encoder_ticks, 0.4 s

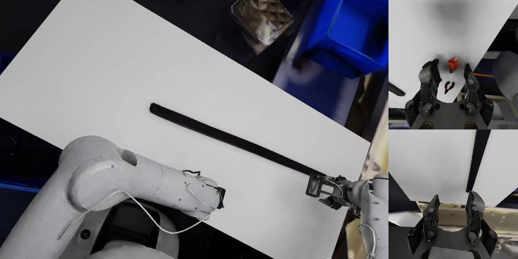R joints 60 -62 -110 -73 -50 -52 -32, 419 -534 152, 0 -4 -100, 100 -6 0, 65. L joints -28 -103 34 -91 -22 1 -51, 275 -89 16, 1 0 -100, -100 -1 -1, 55. Camera 283 94 950, 22 -16 -96, 30 -93 22
2728,1337,793,1215,1476,1458,1686,65,1733,872,2438,1012,1793,2061,1464,55

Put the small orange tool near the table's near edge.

2728,1337,793,1215,1476,1458,1686,65,1696,899,2410,986,1776,2053,1440,55
